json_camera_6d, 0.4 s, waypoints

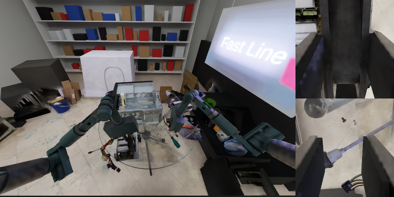R 161 210 714, -21 77 61, 12 -60 79, 22. L -108 229 579, 20 76 62, 97 -25 -1, 24. Base. Camera 695, 1 -80 -61
{"right": {"position": [0.161, 0.210, 0.714], "rotation": [-0.970, -0.241, -0.033, 0.121, -0.595, 0.794], "gripper": 0.022}, "left": {"position": [-0.108, 0.229, 0.579], "rotation": [-0.141, -0.602, 0.786, 0.969, -0.247, -0.015], "gripper": 0.024}, "base": [0.000, 0.000, 0.000]}

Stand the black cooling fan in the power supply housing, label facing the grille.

{"right": {"position": [0.161, 0.210, 0.714], "rotation": [-0.970, -0.240, -0.032, 0.122, -0.595, 0.794], "gripper": 0.021}, "left": {"position": [-0.101, 0.262, 0.603], "rotation": [-0.138, -0.600, 0.788, 0.971, -0.239, -0.012], "gripper": 0.012}, "base": [0.000, 0.000, 0.000]}
